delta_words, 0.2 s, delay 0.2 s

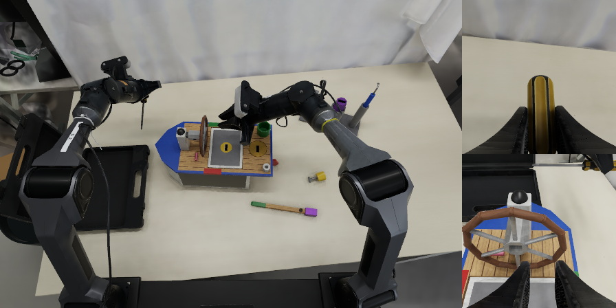R -26 646 420, -84 53 8, 6 -5 100, 19. L -273 691 560, 14 77 62, 96 -25 10, 20. Camera 866, -1 90 45, 100 1 0

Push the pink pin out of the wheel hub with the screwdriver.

R left 16 up 18 near 26 tipnear 3 tipleft 3 close 1 L left 95 down 60 near 63 tipaway 1 ccw 7 tipleft 13 close 20
